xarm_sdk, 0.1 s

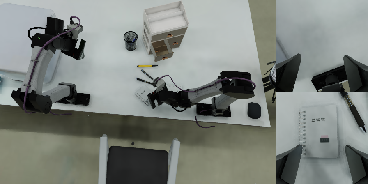R 50 -54 34, 45 68 -58, 75 -64 -17, 86. L 198 380 219, 51 -23 -83, -42 -91 0, 86. Camera -301 20 1036, 35 1 -94, 8 -100 2
right.set_servo_cartesian([50.0, -54.2, 34.1, -163.9, -52.9, 36.5])
right.set_gripper_position(841)
left.set_servo_cartesian([198.5, 380.2, 218.9, -179.8, -34.1, -24.9])
left.set_gripper_position(843)

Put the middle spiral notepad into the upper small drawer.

right.set_servo_cartesian([41.7, -43.0, 33.6, -158.9, -53.8, 32.0])
right.set_gripper_position(850)
left.set_servo_cartesian([198.3, 380.2, 218.9, -179.9, -34.2, -24.9])
left.set_gripper_position(850)
